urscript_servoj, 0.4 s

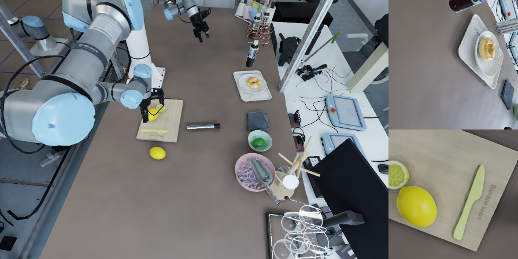R joints 9 -131 138 -56 106 62, 112 -473 162, -18 -2 -98, 35 -93 -4, 87. L joints -26 -96 -119 -139 -86 -119, 412 188 223, 49 -51 -71, 49 -51 70, 88. Camera 428 -1129 1017, -3 57 -82, 100 8 1
servoj([0.1644, -2.2926, 2.4168, -0.9822, 1.8441, 1.0746]) # right
rq_move(1) # right
servoj([-0.4605, -1.6671, -2.0728, -2.4195, -1.4994, -2.0839]) # left
rq_move(0) # left

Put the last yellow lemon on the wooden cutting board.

servoj([0.3841, -2.2384, 2.2468, -0.9630, 2.0185, 1.0627]) # right
rq_move(1) # left
